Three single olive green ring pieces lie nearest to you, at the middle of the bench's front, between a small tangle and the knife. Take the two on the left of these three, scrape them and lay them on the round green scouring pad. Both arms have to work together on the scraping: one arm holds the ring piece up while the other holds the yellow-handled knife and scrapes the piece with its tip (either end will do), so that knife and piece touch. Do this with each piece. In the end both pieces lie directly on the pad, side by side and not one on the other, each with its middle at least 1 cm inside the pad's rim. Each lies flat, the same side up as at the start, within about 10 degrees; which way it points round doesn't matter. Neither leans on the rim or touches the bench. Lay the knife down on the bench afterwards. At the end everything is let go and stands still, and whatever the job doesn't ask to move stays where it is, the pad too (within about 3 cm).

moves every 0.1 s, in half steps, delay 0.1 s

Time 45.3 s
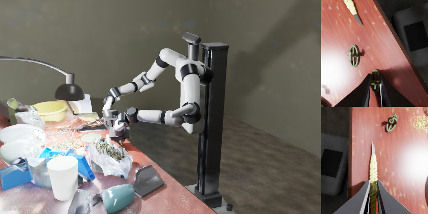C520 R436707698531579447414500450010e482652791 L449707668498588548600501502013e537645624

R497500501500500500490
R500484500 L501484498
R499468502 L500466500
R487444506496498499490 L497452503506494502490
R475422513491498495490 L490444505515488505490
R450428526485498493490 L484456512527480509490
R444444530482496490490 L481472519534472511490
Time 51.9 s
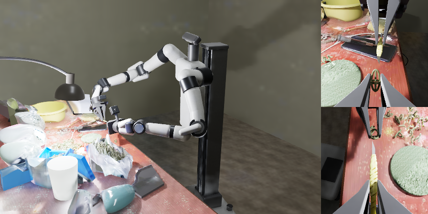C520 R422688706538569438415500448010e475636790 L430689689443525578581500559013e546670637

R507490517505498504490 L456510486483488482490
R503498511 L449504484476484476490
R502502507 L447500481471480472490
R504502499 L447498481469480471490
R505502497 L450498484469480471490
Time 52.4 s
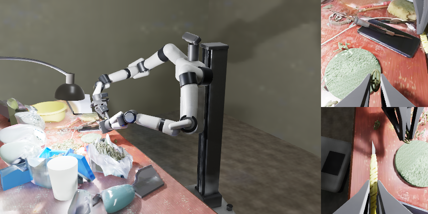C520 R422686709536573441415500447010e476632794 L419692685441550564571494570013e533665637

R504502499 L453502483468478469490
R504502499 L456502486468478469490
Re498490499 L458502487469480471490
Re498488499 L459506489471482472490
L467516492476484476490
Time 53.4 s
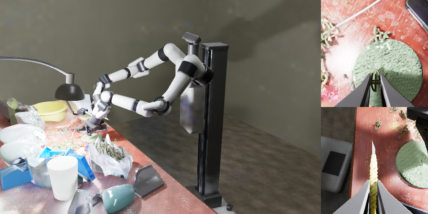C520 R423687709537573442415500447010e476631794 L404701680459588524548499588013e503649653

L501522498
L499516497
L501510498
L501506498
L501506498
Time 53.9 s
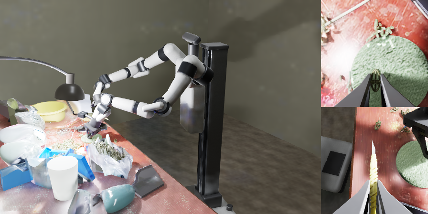C520 R423687709537573442415500447010e476631794 L404704680459588524548499588013e503650653

L501506498
L499504497
hold
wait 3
L500502500500500500516
L500502500500500500516
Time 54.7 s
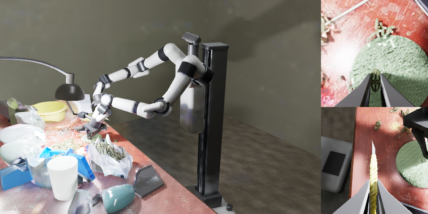C520 R423687709537572442415500447010e476631794 L404705680459588523548500588013e503650654

L500500500500500500514
hold
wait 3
L500484500
L500468500
L508448496501506498500
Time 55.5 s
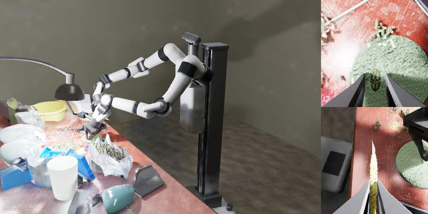C520 R423687709537572442415500447010e476631794 L404704680459588523548500588027e504649653

L509430492500512500500
L521442479496528499500
L533464471493540496500
L537478463493546496500
L534478458492546498500
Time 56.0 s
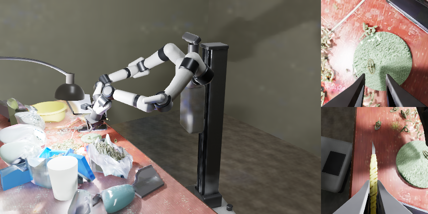C520 R423687709537572442415500447010e476631794 L409693679466589530567501574027e505639645

L534480465494546500500
L535484463492546499500
L537490463492546498500
L536490465492546498500
L536492465492546499500
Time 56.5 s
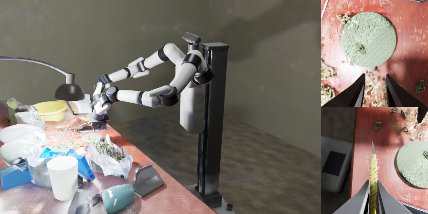C520 R423687709537572442415500447010e476631794 L417690674481591537592504539027e512628635

L539496464492548498500
L539500462491548495500
L539502464490546497500
L538504466492546498500
L538506466492546498500
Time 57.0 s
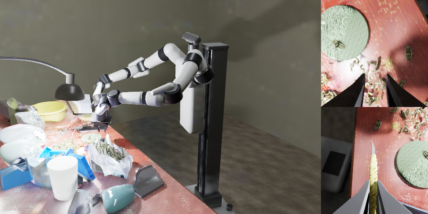C520 R423687709537572442415500447010e476631794 L426690668497593536600505495027e516625631

L537510463490544497500
L536510465492544498500
L533516469493540496500
L530520472493536496500e492492506
L523524480495528496500e489490509
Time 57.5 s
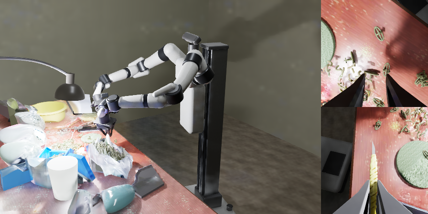C520 R423687709537572442415500447010e476631794 L435693661511595528590502457027e516625631

L516522490496524499500
L503520497499512502500
L499522497
L499514497
L498504499e494492504
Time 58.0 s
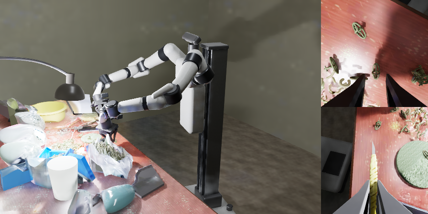C520 R423687709537572442415500447010e476631794 L438700658516596524584500445027e515625632

L495496503e494488504
L496492501
L494490504
L494492504
L497496501
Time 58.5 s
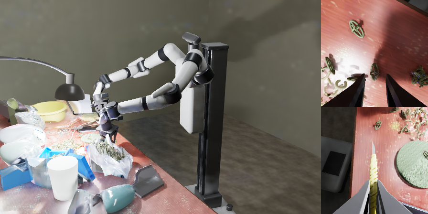C520 R423687709537572442415500447010e476631794 L438701658516596524584500445027e514625633

L497496501
hold
hold
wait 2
L498510499
L498520499
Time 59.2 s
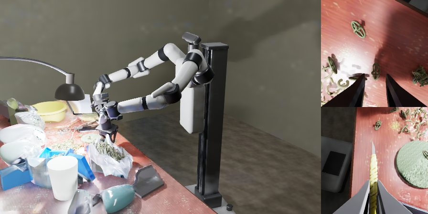C520 R423687709537572442415500447010e476631794 L438700658516596524584500445027e514625633

L499526497
L503530497
L503526497
L501520496e491498510
L499514496e491494510
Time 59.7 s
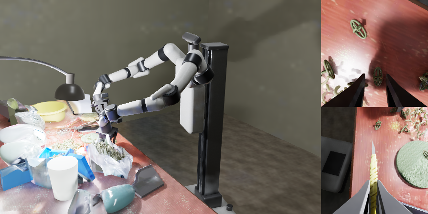C520 R423687709537572442415500447010e476631794 L437705659515596525584501445027e513627634

L501512496
hold
hold
L502502494
L502502494
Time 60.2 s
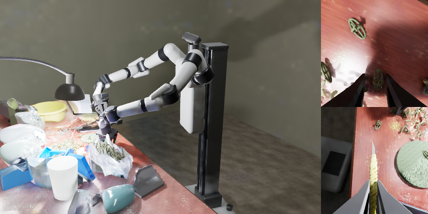C520 R423687709537572442415500447010e476631794 L438707659515596525584501445027e512627636

L501502496
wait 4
L501500498498500499472
L501500498498500499472
L501500498498500499486
L501500498498500499487
L501500498500502500487
L500500500500500500487
L500486500
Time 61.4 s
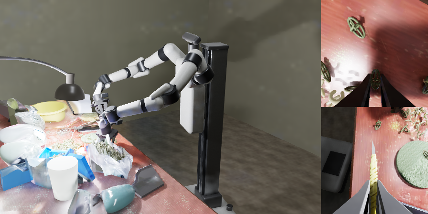C520 R423687709537572442415500447010e476631794 L438707658515596525584501445013e512626635

L500472500
L499454504504494499490
L500448506511486499490
L501460511519476500490
L501472515525468500490
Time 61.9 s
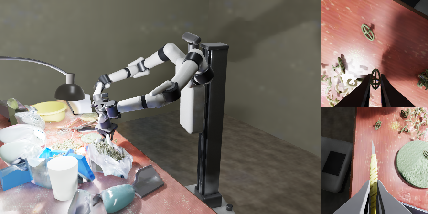C520 R423687709537572442415500447010e475631793 L436698660513594531587504450013e514623633

R493496496 L500484521530462499490
R483492493 L501492523532462498490
R489492482 L501498523532462498490
R496490472 L500500525532462498490
R501496477 L500500527532462500490
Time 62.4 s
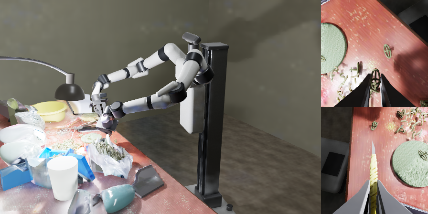C520 R421686708537572441415500447010e475631792 L435692667499583556597514482013e521623628

R502498488 L500500527532462500490
L500500525532462498490
L498502525532460498490
L499502529532460498490
L500504532532462498490
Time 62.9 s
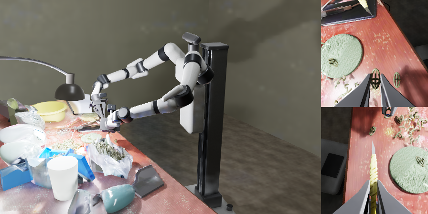C520 R421685705537572441415500447010e474632790 L433690674476564573597515518013e527626624

Re498488499 L498504531532464498490
Re498488499 L498504531530464497490
L498504531526468498490
R499496497 L498502533524472497490
L499500529520476498490
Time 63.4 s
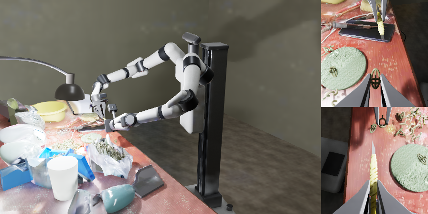C520 R421686706537573442415501447010e474630790 L431689683454545577587507548013e532631623

L499500529516482497490
L501502523511488497490
L498500520507492498490
L501500517
L501500511
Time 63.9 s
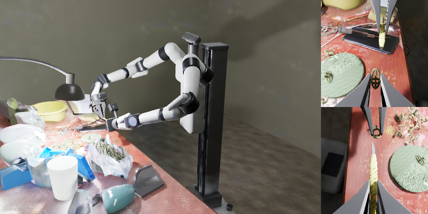C520 R421685705537573442415500447010e474630790 L430688688445538575581502559013e533634623

L501502504
L501502504
L501502504
L501502504
hold
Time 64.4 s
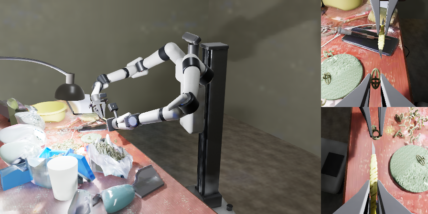C520 R421686705537573442415500447010e474630790 L430688689445538575581501559013e533634623

hold
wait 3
R505504485
R510508470
R512510468
R512510476
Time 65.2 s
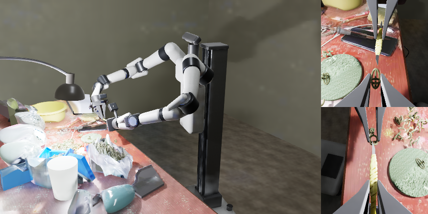C520 R422686702537572441415500447010e473631789 L430688689445538575581501559013e533634623

R502508494
R499508504
R496506507
R497506510
R499504502
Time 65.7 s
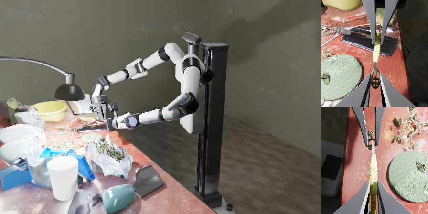C520 R422687701536572441415500447010e473631788 L430688689445538575581501559013e533634623

R503502497
R506502496
R507502492
R503502497
R499504502
R498506508
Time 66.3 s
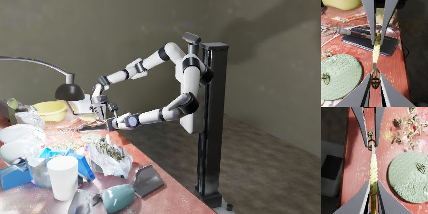C520 R423687701536572441415500447010e473631788 L430688689445538575581501559013e533634623

R497506510
R499506504
R503506499
R506504496
R509504492
R503504497
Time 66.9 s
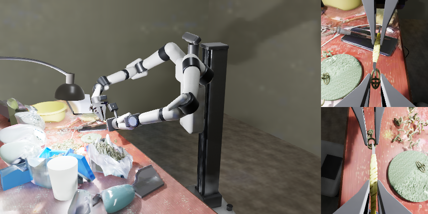C520 R422687701536572441415500447010e473632788 L430688689445538575581501559013e533634623

R499504502
R498506508
R497506510
R501506504
R504504499
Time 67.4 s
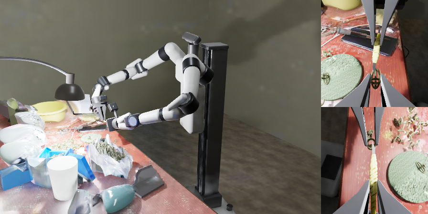C520 R422688701536572441415500447010e473632788 L430688689445538575581501559013e533634623

R504504499
R502504501
hold
R502504501
R502504501
R502504501
R502504501
R502504501
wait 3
R493496515
R485492527
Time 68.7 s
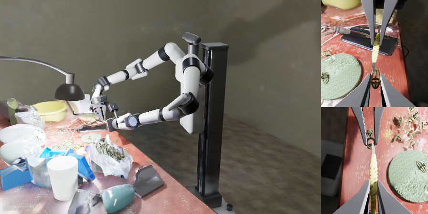C520 R423688701537572441415500447010e473632788 L431689689445538575581500559013e533634623

R473490552505502504490 L490504499497498497490
R462492574510502507491 L479508500496496494490
R462498585513502511491 L470508501487492487490
R467498578515502513491 L463508497481488481490
R477498566511502510490 L458502499474486475490
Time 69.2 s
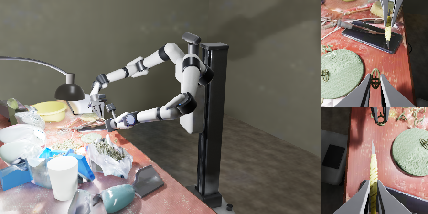C520 R417689714534577447415501447010e474629791 L427691689445546570578498562013e529634625

R480496555506500506490 L458502499472482470490
R486496536 L461502502471480467490
R489496522 L463502503471482467490
R493494510 L465502504469482467490
R494494506 L465498504468482469490
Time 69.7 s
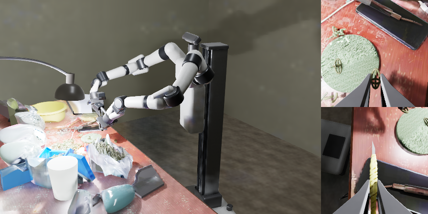C520 R415689723532581450415500447010e475627794 L419694688454576546565494576013e515628634

R494494504 L466500508472482470490
R494494504 L470506509472482470490
R497496503e499484497 L476514509477486474490
Re497484497 L481514513481490479490
R496496499 L489522509489494488490e472506554
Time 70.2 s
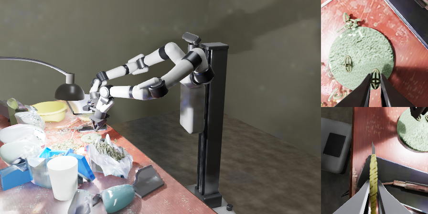C520 R415689724532581451415501447010e475626794 L412697688472594519551498586013e498624653

R495494496 L496530505496498494490
R499498496 L501534503
L503532497
L502520501
L501514503
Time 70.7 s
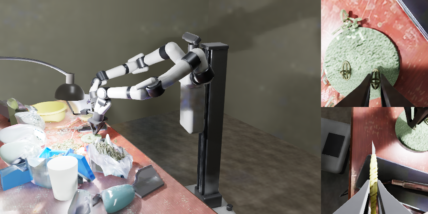C520 R414688724531581451415500447010e475625794 L411702688475596515548499587013e495626660

L500510500
L501508498
L500506500
L500506500
L500504500
L500504500
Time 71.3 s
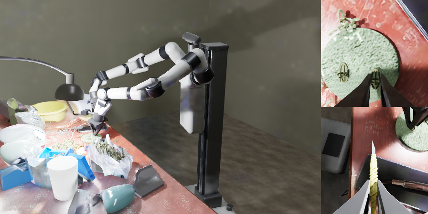C520 R414688724531581451415500447010e475625794 L411703689475596515549499587013e495626660

L501504498
hold
hold
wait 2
L500500500500500500516
L500500500500500500516
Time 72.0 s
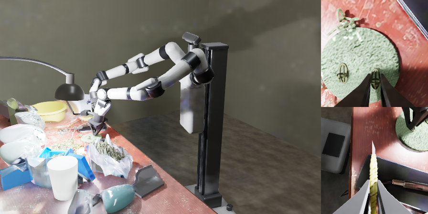C520 R414688724531581451415500447010e475625794 L411704688475596515549499587013e495626660

L500500500500500500514
hold
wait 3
L500486500
L500472500
L506446494
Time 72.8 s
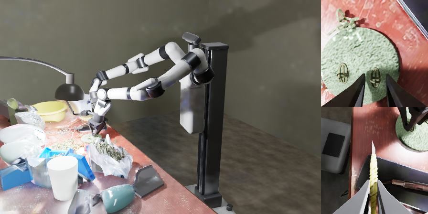C520 R414688724531581451415500447010e475625794 L411703689475596515549499587027e495626659

L511424485499500502500
R507504492 L539430456500506506500
R514506483 L568444434502510507500
R531512464 L592470410500510506500
R542512448 L591482405499510508500
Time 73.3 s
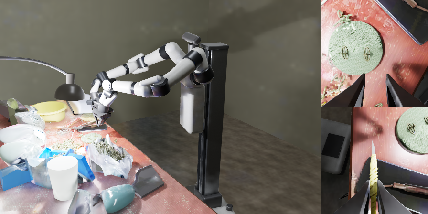C520 R416689722531581450415500447010e475625794 L421688686473594521557498582027e504620645

R560514431500502500491 L596486411502510507500
R567514421 L596484422505512506500
R570520417 L590482422502510507500
R563526421500502500491 L584484422500506506500e608462451
R547536437 L571484435501504504500e593468465
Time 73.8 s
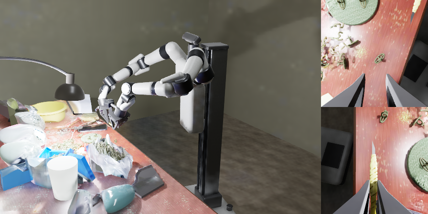C520 R430694705529581450414500449010e475626793 L444686669470591528567499575027e528611625

R535544455 L563488447
R516548482 L547488458499500502500
R507548498 L539490469
R499534502 L519490479
R501524498 L508490488
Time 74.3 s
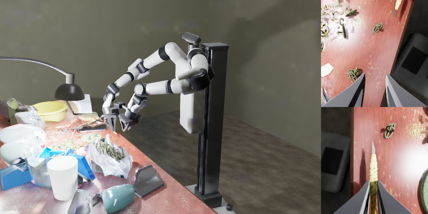C520 R436703697530581450414500449010e474631789 L457683659469591529568499574027e544605620

R504516495 L504494495
R503514499 L503494497
R502510501 L501496496
R500506500 L501496498
R501504498 L501496498
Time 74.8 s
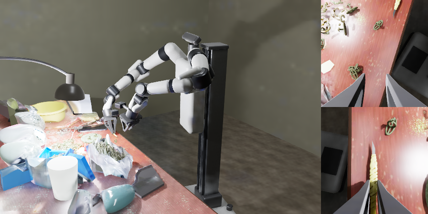C520 R436706697530581450414500449010e474633788 L458683658469591529568499574027e546604620

R503504499 L499496497
R503504499 L499496497
hold
hold
hold
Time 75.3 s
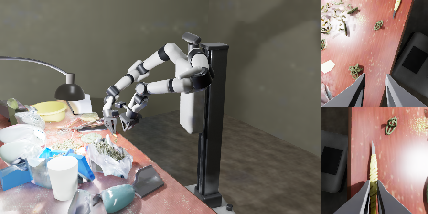C520 R436706697530581450414500449010e474633788 L458683658469591529568500574027e546604620

hold
hold
R500500500500502500517
R500500500500502500517
R499500502501500498515
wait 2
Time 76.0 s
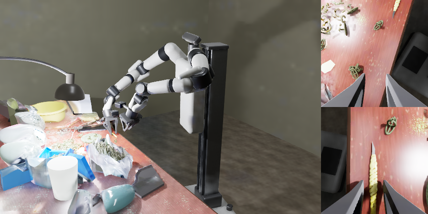C520 R436706696529581449414499449025e474633788 L458683658469591529568500574027e546603620

hold
hold
R500486500
R500472500
R492446504
R483424507
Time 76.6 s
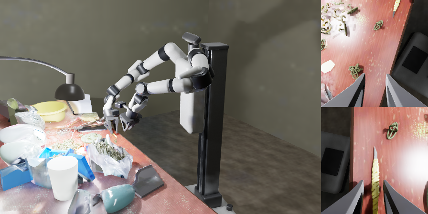C520 R438704695531581450414501448025e474632788 L458683658469591529568500574027e546603620

R462418519
R450420524
R454436525
R459448522
R474464515
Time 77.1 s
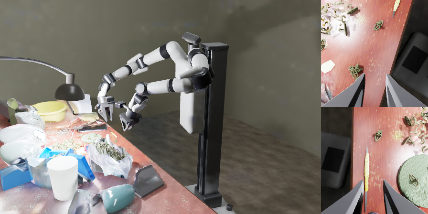C520 R430686699531581450414500448025e474624790 L458683658469591529568500574027e546603620

R482472511
R490484505
R492492506
R497496503
R497496501
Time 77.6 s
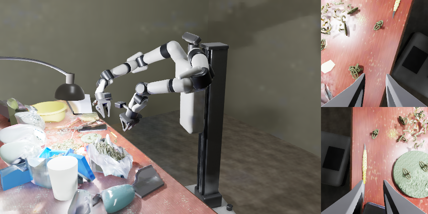C520 R427682701530581450414501449025e473622790 L458683658469591529568500574027e546603620

R497496503
R497496503
R497496503
R497496501
hold
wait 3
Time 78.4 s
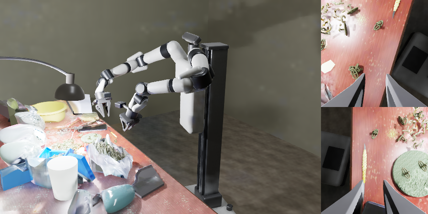C520 R427682701530581450414500449025e473622790 L458683658469591529568500574027e546603620

hold
hold
hold
hold
hold
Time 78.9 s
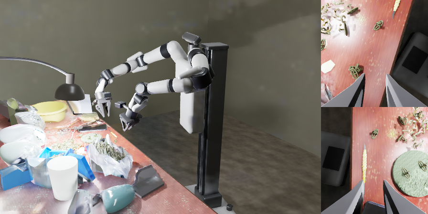C520 R427682701530581450414500449025e473622790 L458683658469591529568500574027e546603620

hold
hold
hold
hold
hold
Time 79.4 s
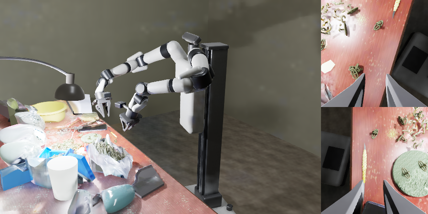C520 R426682701530581450414500449025e473622790 L458683658469591529568500574027e546603620

done
